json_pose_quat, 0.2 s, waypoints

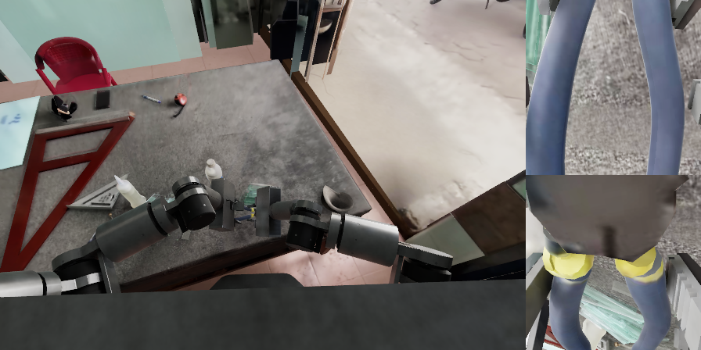R 410 17 123, 33 51 -80, -93 4 -36, 41. L 412 58 127, 19 -34 -92, -98 0 -21, 62. Base. Camera 84 -4 849, 55 -3 -83, -3 -100 2
{"right": {"position": [0.410, 0.017, 0.123], "rotation": [0.313, -0.690, 0.650, 0.057], "gripper": 0.041}, "left": {"position": [0.412, 0.058, 0.127], "rotation": [0.048, 0.681, -0.705, 0.193], "gripper": 0.062}, "base": [0.000, 0.000, 0.000]}

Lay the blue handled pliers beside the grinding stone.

{"right": {"position": [0.410, 0.017, 0.124], "rotation": [0.314, -0.690, 0.650, 0.056], "gripper": 0.000}, "left": {"position": [0.412, 0.058, 0.131], "rotation": [0.050, 0.682, -0.704, 0.192], "gripper": 0.073}}
